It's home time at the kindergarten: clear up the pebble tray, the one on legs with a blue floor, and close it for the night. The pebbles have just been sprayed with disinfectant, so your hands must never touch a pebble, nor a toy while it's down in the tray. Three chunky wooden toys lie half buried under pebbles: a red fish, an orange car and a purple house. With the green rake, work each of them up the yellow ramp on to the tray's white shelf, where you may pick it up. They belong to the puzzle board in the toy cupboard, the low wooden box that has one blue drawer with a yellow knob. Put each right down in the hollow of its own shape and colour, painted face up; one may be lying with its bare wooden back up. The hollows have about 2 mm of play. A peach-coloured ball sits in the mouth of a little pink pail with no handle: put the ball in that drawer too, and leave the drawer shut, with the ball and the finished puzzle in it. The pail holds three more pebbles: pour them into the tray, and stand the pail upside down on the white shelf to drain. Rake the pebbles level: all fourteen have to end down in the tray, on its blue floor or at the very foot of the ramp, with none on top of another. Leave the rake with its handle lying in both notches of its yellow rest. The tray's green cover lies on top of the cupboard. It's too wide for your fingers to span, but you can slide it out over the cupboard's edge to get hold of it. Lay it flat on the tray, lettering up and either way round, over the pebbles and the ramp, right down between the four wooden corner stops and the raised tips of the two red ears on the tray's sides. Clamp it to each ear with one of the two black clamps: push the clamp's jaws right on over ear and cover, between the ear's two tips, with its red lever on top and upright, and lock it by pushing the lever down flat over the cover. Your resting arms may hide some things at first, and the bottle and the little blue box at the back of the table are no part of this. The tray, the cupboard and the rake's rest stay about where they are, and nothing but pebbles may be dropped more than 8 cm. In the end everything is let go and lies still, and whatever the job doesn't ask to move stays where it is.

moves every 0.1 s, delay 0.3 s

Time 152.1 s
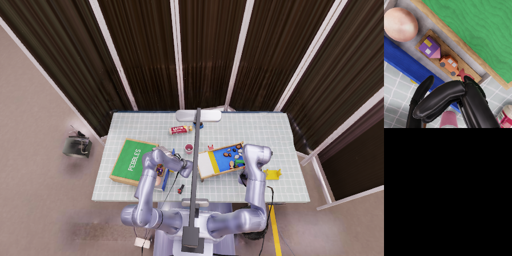C559 R585799365486598488510513599021e565691331 L444808374503600500453501588049e453719341

R485505499500498501490 L491484503500519498500
R481502500500496501490 L492485503500519497500
R480500500500495500490 L492485504501519497500
R479500499500495500490 L492485503501519497500
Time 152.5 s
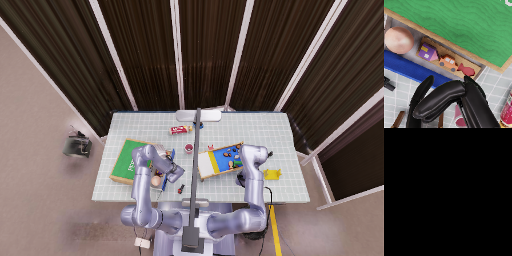C559 R582802364486598488510513599021e563694333 L441802375506600499478502598049e444708341

R479501500500496500490 L492485503501519497500e474474488
R479501500500496500490 L491485503501519498500e477472486
R479500501500495500490 L494485503497515502500
R488500501500497500490 L497491502497507503500
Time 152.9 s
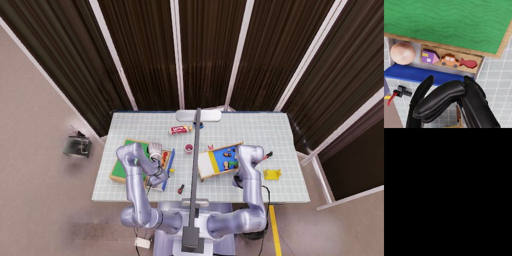C559 R575803364486598488504513599021e559695333 L439796376510599497506503600049e433698338

R496500500 L501495503e489497495
Le489503498
L500498501
L500498501
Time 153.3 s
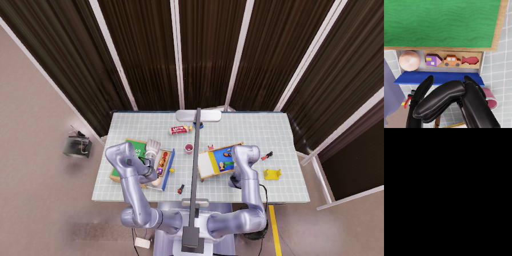C559 R569803365486598487499513599021e556696334 L437792376508599493522505597049e427690334

L500498502
L500498502
L500498502
L500499502
L500499502
L500498502
L500498502
L500499501
L500499501
L500499502
L500499502
L500498501
hold
L500499502
L500499502
L500499502
L500498501
L500498501
L500499502
L500499502
L500498502
L500498502
L500499502
R494501502499498500490 L500499502
R487501503499497500490 L500498502
R483500504499496501490 L500498501
R484501503498496500490
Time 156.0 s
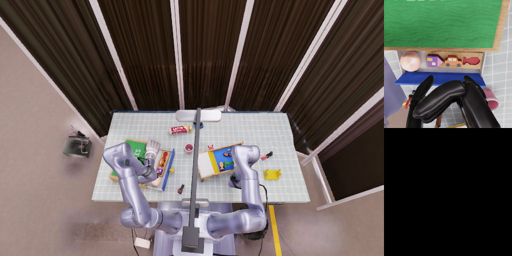C559 R568803365487598487499513599021e555695334 L437792376508599492522506597049e425690334

R484500504498496500490 L500499502
R483498505499496501490 L500499502
R484495504500497501490 L500499502
R485493504500498500490 L500498502
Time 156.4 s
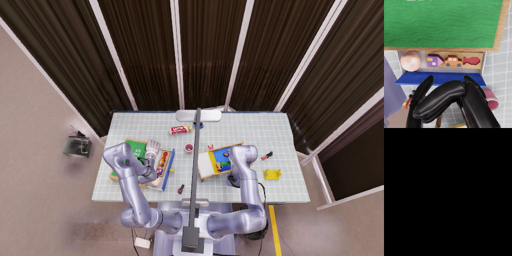C559 R563803366488598484493516599021e552694333 L437792376508599492522506597049e425690334

R484493503500497500490 L500498502
R483493503500497501490 L500499502
R484492504500497501490 L500499502
R484492504 L500498502
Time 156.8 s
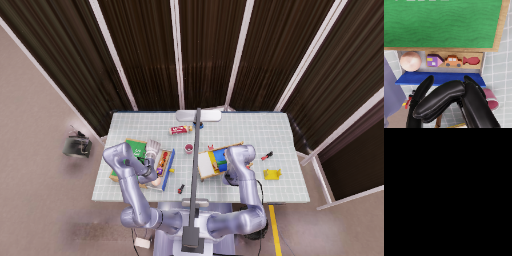C559 R556801367488598483489516598021e549691332 L437792376508599492522506597049e425690334

R485495502501498500490 L500498501
R485497502 L500499501
R486499500 L500499502
R485500500 L500498502
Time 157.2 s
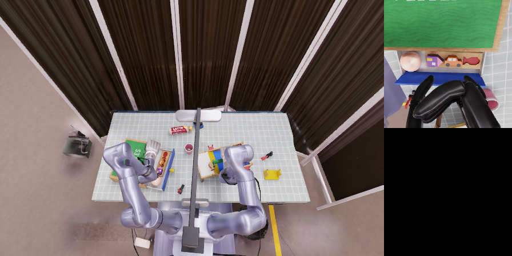C559 R550798368489598482485516598021e546688330 L437792376508599492522506597049e425690334

R486500499499499500490 L501498502
R486500500 L501499502
R500494504500499501490 L500499502
R514489506 L500499502
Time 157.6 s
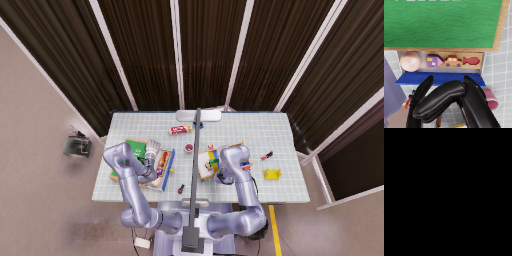C559 R544798369489598483484516598021e542688329 L436792376508599492522506597049e425690334

R529486511500498500490 L500498501
R529488512 L500499501
R527489511500499500490
R515494506 L500499502
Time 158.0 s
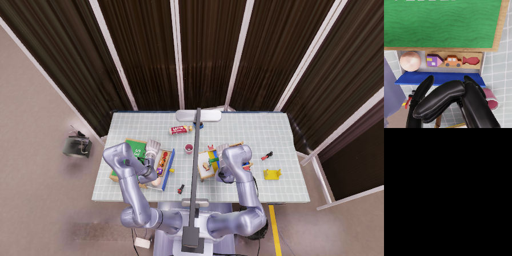C559 R546795370489598482482516597021e545685328 L437792376508599492522506597049e425690334

R513494506501499500490 L500499502
R513495506 L500498502
R515494506500499500490 L500498501
R512496505
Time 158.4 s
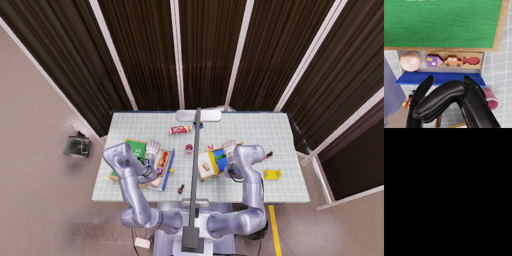C559 R554792374490598482479516597021e555681327 L437792376508599492522506597049e425690334

R510496504 L500499502
R508497503 L500499502
R508497503500499500490 L500499502
R508497504 L500498502
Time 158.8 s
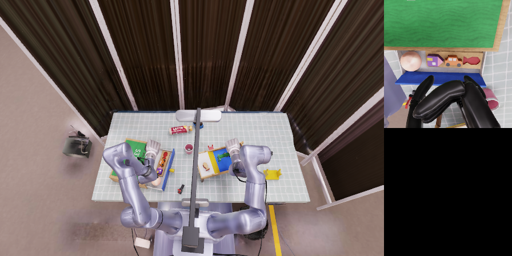C559 R558790375490598482477516596021e560679325 L437792376508599492522506597049e425690334

R509497504 L500498502
R506498503 L500499502
R503499501 L500499502
L500499502
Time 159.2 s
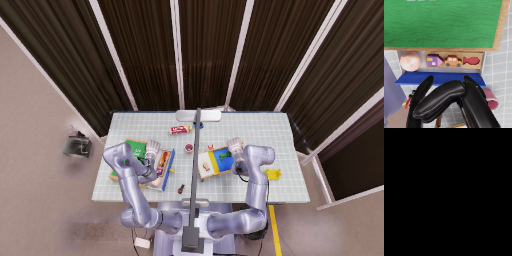C559 R561789377490598481476516596021e563678324 L437792376508599492522506597049e425690334

L500498501
L500498501
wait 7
R515501495499501502490 L502494502500496500500
R529502491498502505490 L503487504500493500500
R538502488498504506490 L505484504501492499500
R526501492499503504490 L503490502500494499500
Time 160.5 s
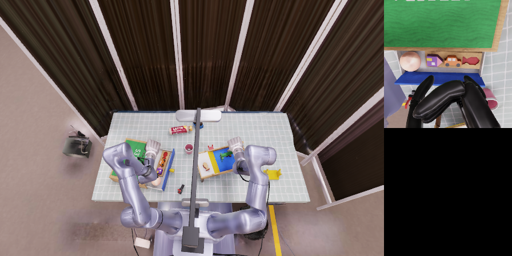C559 R562788377490598481476516596021e565678323 L437791376508599493521505598049e425689333

R524501493499502504490 L503491502500494500500
R528502491499502505490 L502487503500493500500
R538502489498504505490 L504484504500492500500
R525501492498503503490 L502490503500494500500
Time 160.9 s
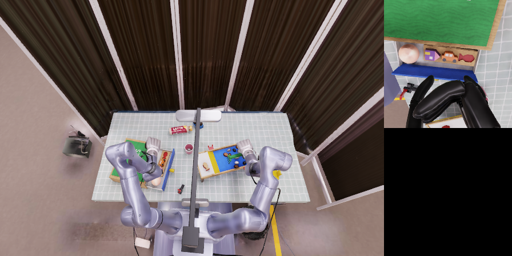C559 R574789373482596480478516596021e578678319 L438786378509599494511505599049e430685332

R525501493499502503490 L504490503500494499500
R528502491499502505490 L503487503500492500500
R539503489498504504490 L505484504500492500500
R526502492499503502490 L504491502500495499500
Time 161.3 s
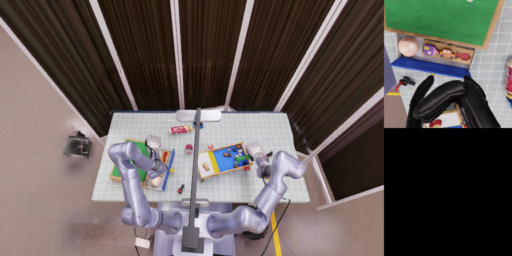C559 R585790369476595478481517597021e588678312 L439781379510599495502505600049e434680330

R525503493500502502490 L503490503500494499500
R528505492500504504490 L503487503500492500500
R538506489499505502490 L505484504500491499500
R523505492499503501490 L503490502500494499500
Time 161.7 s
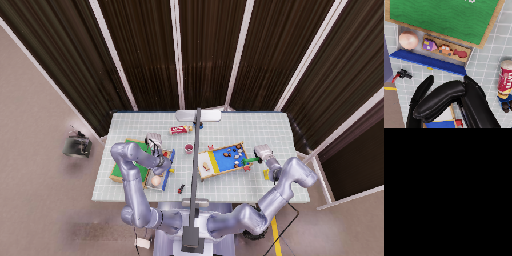C559 R596791366469593478484518597021e596679305 L440776380510599496493505600049e437676328

R523506493500503500490 L502497501
R527509493501506501490
R534512490501508501490
R520508493501505501490
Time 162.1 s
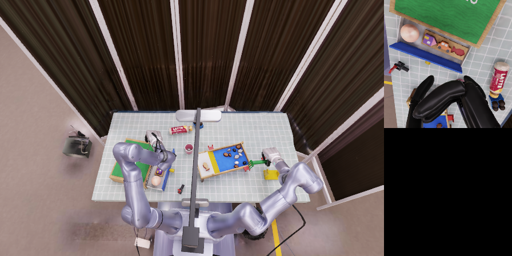C559 R609793362465591480489517598021e602683301 L442771381511599497484505599049e440674326

R519511494502505499490
R524515495503508498490
R530519492503512498490
R517512495502508499490
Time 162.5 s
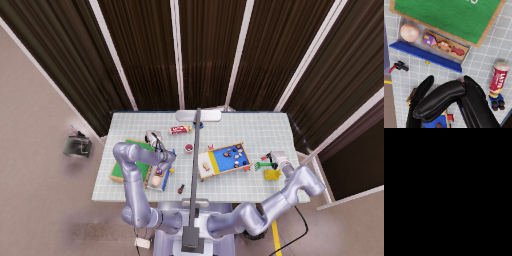C559 R619796359464592484497516599021e605686300 L442771381511599497484505599049e440674326

R509515497501505500490
R509519499502504499490
R509521497501504499490
R504514498
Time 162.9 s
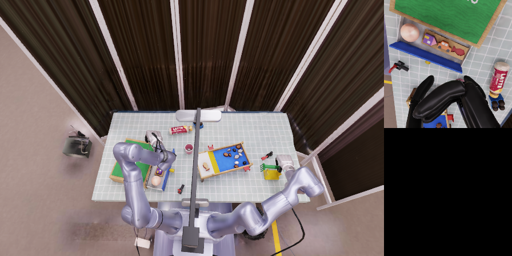C559 R628802356465593491509513599021e607692300 L442771381511599497483505599049e440674326

R501511500
R500511501
R499511500
R498509500
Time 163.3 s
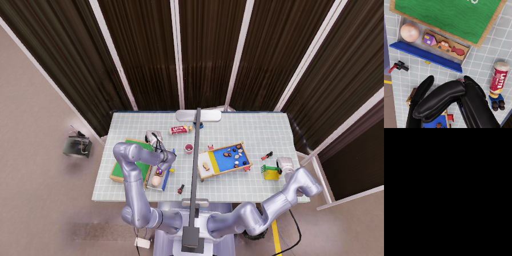C559 R631808356467594493512512598021e609698302 L442771381511599497483505599049e440674326

R499508501
R499508501
R499508501
R498507501
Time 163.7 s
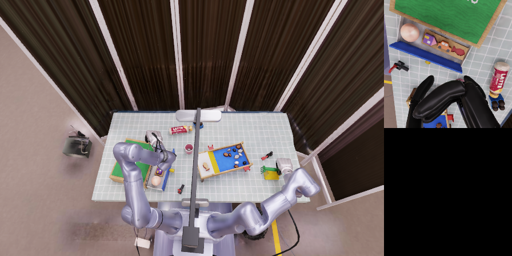C559 R631812355467594492512512598021e609702302 L442771381511599497483505599049e440674326

R498504501
R499501501
hold
hold
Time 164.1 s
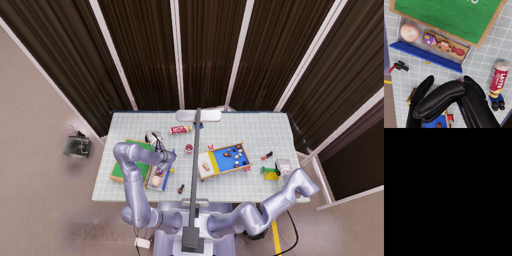C559 R631815355467594492512512598021e610705303 L442771381511599497483505599049e440674326

R499500502
R499500502
hold
hold
hold
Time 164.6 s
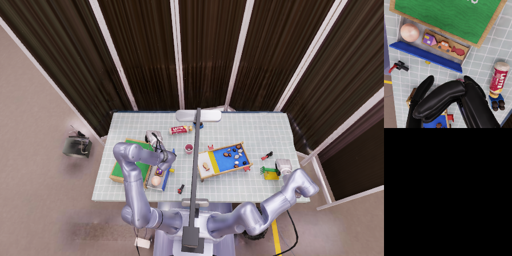C559 R632815355467594493513512598021e610705303 L442771381511599497483505599049e440674326

hold
R499502500
R499504500
R500505500
R500505500
R500500500
R500500500
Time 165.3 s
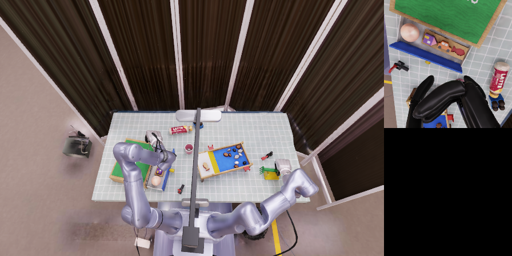C559 R631816356466594493512512599021e610706303 L442771381511599497483505599049e440674326

hold
R500500499
R500499498
hold
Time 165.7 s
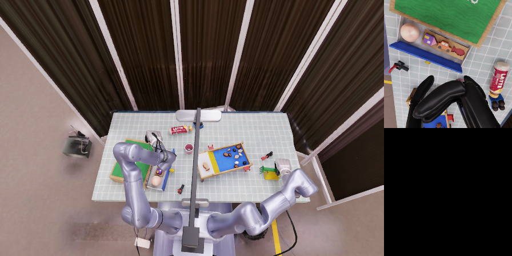C559 R631816356466594494513511599021e610706303 L442771381511599497483505599049e440674326

R500500500
R501501500
R500502500
R500502499
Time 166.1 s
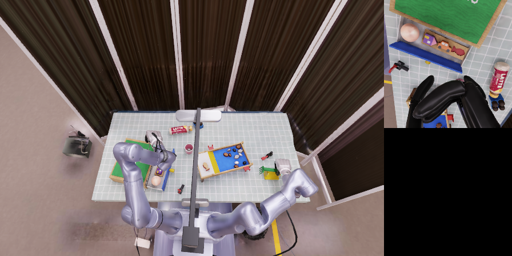C559 R631816356466594493513512599021e610706303 L442771381511599497483505599049e440674326

R500502499
R500502499
R500502499
R500502498
R499502498
R499502498
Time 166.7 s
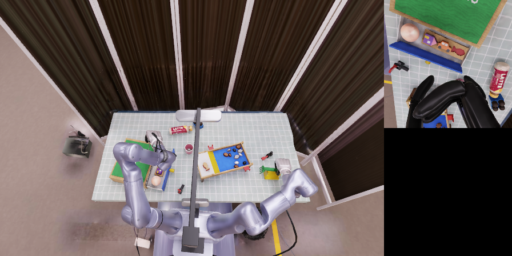C559 R631816357466594494513511599021e610706303 L442771381511599497483505599049e440674326

R500502498
R500502498
R500498498500499500490
R501493499
R502494498500495500490
R504497497500491500490
R505500495499490499490
R505500495499490499490
R503501496500493499490
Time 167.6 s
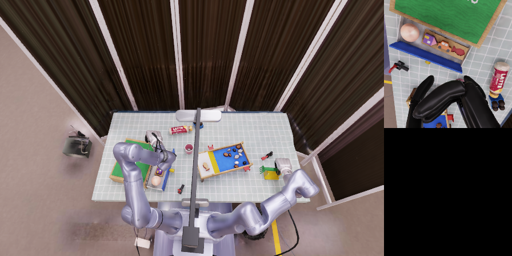C559 R631814356466594493508511599021e610705302 L442771381511599497483505599049e440674326

R503501497
hold
hold
hold
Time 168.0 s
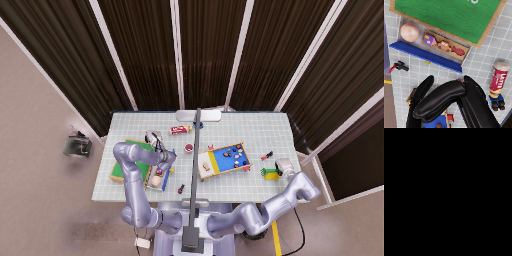C559 R632814355467594489497511599021e611706300 L442771381511599497483505599049e440674326

R500502499
R500504500
R500505500
R500505500
R500505500
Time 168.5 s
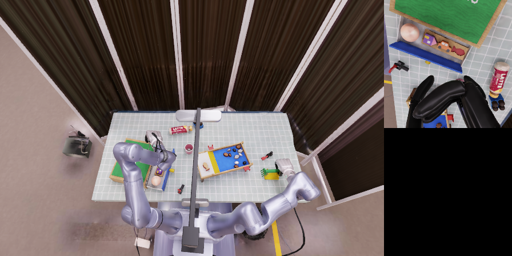C559 R632815355468594489497511599021e612707300 L442771381511599497483505599049e440674326

R500504500
R500504501
R500504500
R499505500
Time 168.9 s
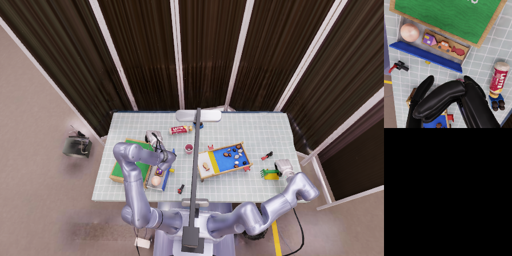C559 R632817355468594488496511599021e612709300 L442771381511599497483505599049e440674326

R500500500
R500500500
hold
hold
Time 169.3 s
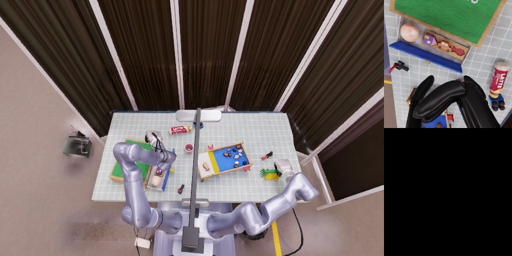C559 R632818355468594489496510599021e612710300 L442771381511599497483505599049e440674326

R500501500
R500502500
R500502500
R499503500
R499502499
R499502499
hold
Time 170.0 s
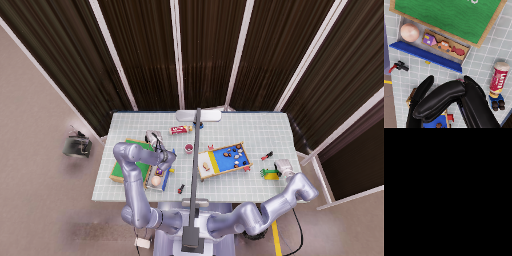C559 R633818356468594489497511599021e612710300 L442771381511599497483505599049e440674326

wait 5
R499502499500501499490
R499502498
R499503498500503500490
R500503498500503499490
R499503497500503499490
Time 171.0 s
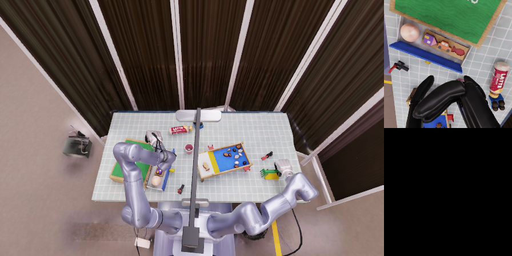C559 R633818356469595489497510599021e612711300 L442771381511599497483505599049e440674326

R499503497500503499490
R499503497
R499502498
R499502498
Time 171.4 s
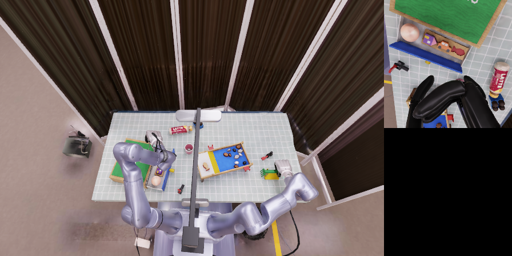C559 R633819355471595491501509600021e612711300 L442771381511599497483505599049e440674326

R499502498
R499502498
R499502498
R499502499
R499502499
R500501499499500501529
R500501500499500501529
R500500500499500500519
R500499501500500499506
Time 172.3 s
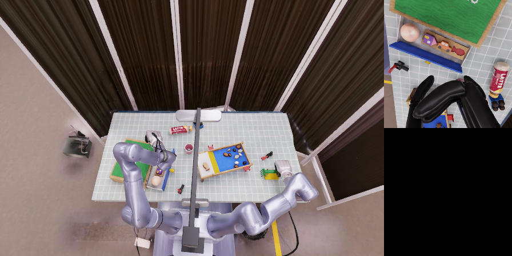C559 R633819355470595492502509600021e612711300 L442771381511599497483505599049e440674326

R500498502
R500498502
R501498502
R501498502
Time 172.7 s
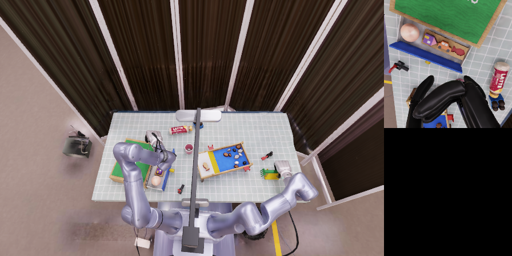C559 R633820354470595490502511599039e612711300 L442771381511599497483505599049e440674326

R501498502
R501498502
R501498502
R501498502
R501498502
R501498502
R500498501
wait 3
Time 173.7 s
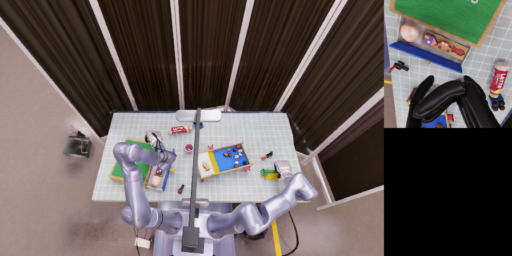C559 R633819355470595490502511599039e612710301 L442771381511599497483505599049e440674326

hold
R500490502
R500481502
R501472503
R500468501
R502468498501502502500
R504470495502504503500
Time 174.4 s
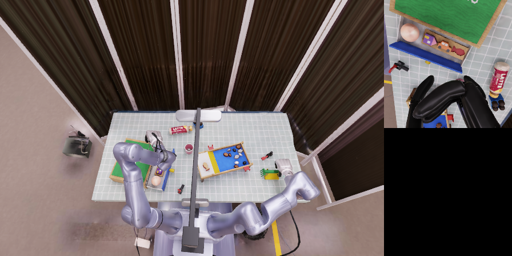C559 R632814356470595491502510599039e611706300 L442771381511599497483505599049e440674326

R508483488503507506512
R510494483504510509512
R512503478505511509516
R512506479506512510512
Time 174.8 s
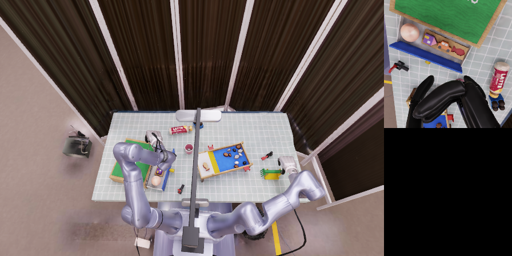C559 R633802355466594495506508600041e610696297 L442771381511599497483505599049e440674326

R511509478506513512514
R511510477506513512511
R511511477506513511515
R511511476506513511512
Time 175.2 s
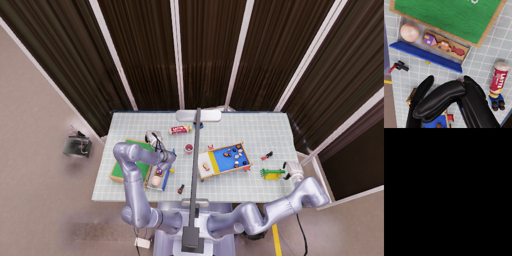C559 R637802347453588509522502597058e613699291 L442771381511599497483505599049e440674326

R511511477506513512507
R511510477506513512500
R505507486503508506500
R505507487503507505500
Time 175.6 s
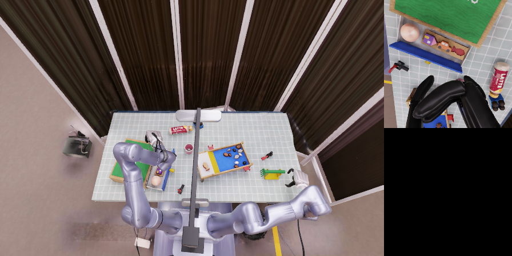C559 R642806338442577527541498591072e616705285 L442771381511599497483505599049e440674326

R505505488504508508500
R507508484503508507500
R503505491502504504500
R502504493502504504500
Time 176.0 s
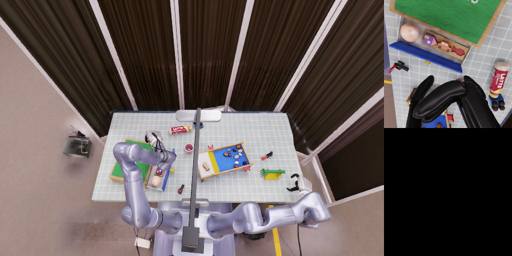C559 R645808333438568540553497585072e618710280 L442771381511599497483505599049e440674326

R503503493502504504500
R503504492502504504500
R503504493502504503500
R502504493502504503500
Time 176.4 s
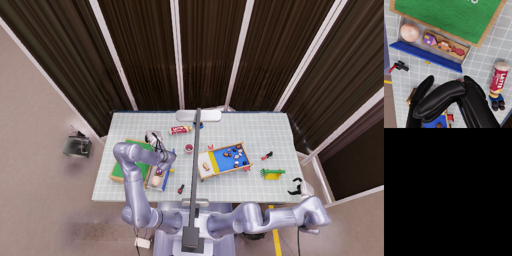C559 R647810329437562547559498581072e618713277 L442771381511599497483505599049e440674326

R503504493502504504500
R503503494501503503500
R501502497
hold
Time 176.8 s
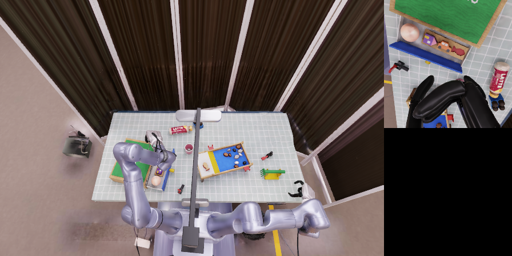C559 R648811326437557553564499577072e618716275 L442771381511599497483505599049e440674326

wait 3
R499504499
R499506499
R499507499
R500507500
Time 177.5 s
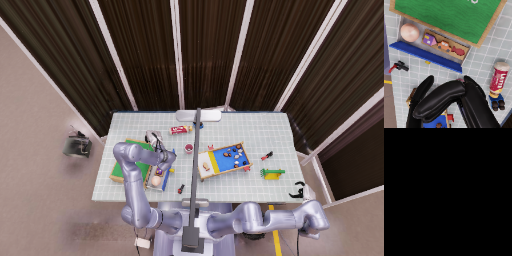C559 R648812325437556554565500576072e618717274 L442771381511599497483505599049e440674326

R500507500
R500507499
R501507499
R501507499
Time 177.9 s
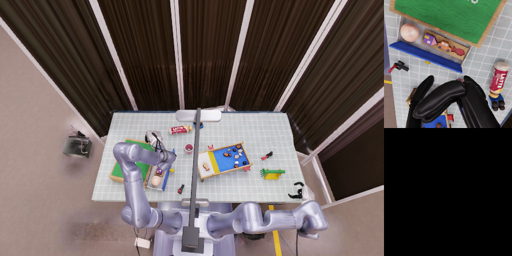C559 R648814325437556554565500576072e618719274 L442771381511599497483505599049e440674326

R500506500
R500507500
R501508499
R501507499
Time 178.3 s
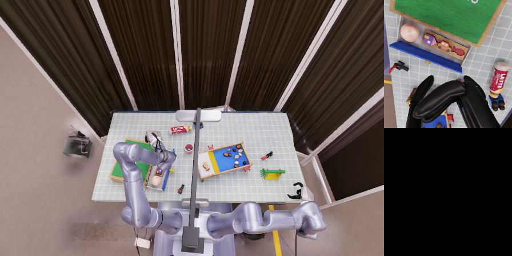C559 R648817325437556554565500576072e618722273 L442771381511599497483505599049e440674326

R500507499
R500507500
R500506499
R500507499
